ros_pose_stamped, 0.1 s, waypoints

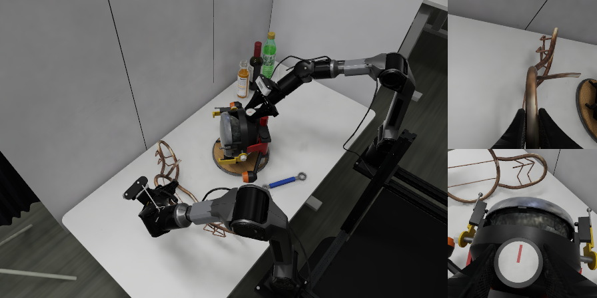R 394 -27 224, 39 70 -60, 86 -51 -4, 42. L 420 373 168, 60 -48 -65, -17 -86 48, 12. Camera -79 637 1054, 41 -46 -79, -74 -67 0
right_pose: {position: {x: 0.3941, y: -0.0272, z: 0.2237}, orientation: {x: -0.781, y: -0.435, z: -0.381, w: 0.235}}
right_gripper: {position: 0.0420}
left_pose: {position: {x: 0.4205, y: 0.3728, z: 0.1679}, orientation: {x: 0.907, y: 0.001, z: 0.329, w: 0.262}}
left_gripper: {position: 0.0119}

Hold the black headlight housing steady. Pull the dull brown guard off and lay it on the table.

right_pose: {position: {x: 0.3905, y: -0.0234, z: 0.2247}, orientation: {x: -0.820, y: -0.361, z: -0.400, w: 0.193}}
right_gripper: {position: 0.0253}
left_pose: {position: {x: 0.4201, y: 0.3963, z: 0.1146}, orientation: {x: 0.914, y: -0.019, z: 0.305, w: 0.266}}
left_gripper: {position: 0.0000}
